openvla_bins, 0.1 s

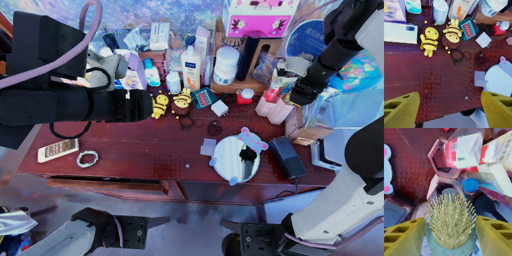R 331 -108 504, 4 36 93, 55 -79 28, 56. L -139 -50 387, 31 -9 95, 95 -2 -31, 70. Camera 556, -2 -47 -88

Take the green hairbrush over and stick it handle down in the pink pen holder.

128 128 129 128 128 128 184 128 128 128 128 128 128 189
